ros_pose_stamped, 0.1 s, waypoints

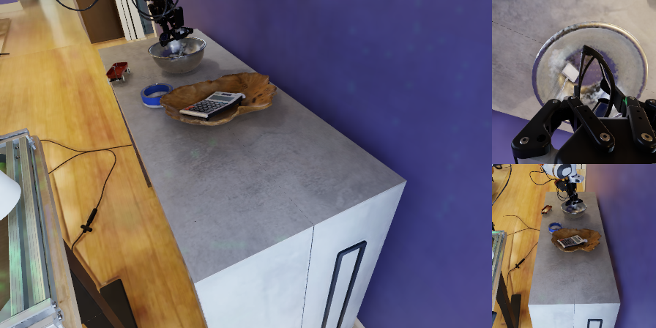R 549 501 115, 9 4 -100, -31 95 1, 50. Camera 206 -532 432, 38 67 -64, 84 -53 -6
pose: {position: {x: 0.5487, y: 0.5013, z: 0.1149}, orientation: {x: -0.156, y: 0.987, z: 0.012, w: 0.047}}
gripper: {position: 0.0497}

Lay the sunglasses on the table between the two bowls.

pose: {position: {x: 0.5491, y: 0.4990, z: 0.1187}, orientation: {x: -0.156, y: 0.987, z: 0.007, w: 0.050}}
gripper: {position: 0.0094}
